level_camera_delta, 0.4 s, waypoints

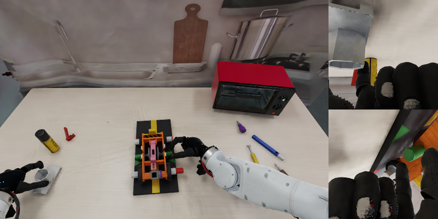R 23 649 369, -96 25 -15, 8 -27 -96, 27, tips -7 -135 193, 1 -175 188, -4 -127 90, 6 -125 86, 10 -127 69. L -486 659 266, 40 87 30, -60 0 80, 59, tips -46 121 192, -38 192 188, -11 134 94, -1 132 79, 10 126 67. Camera 699, -1 73 68, 100 2 0

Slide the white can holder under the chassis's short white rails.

R500500500500500500503t500500500i500500500m500500500l500500500 L502506502500499500462t511508500i509490498m500500500
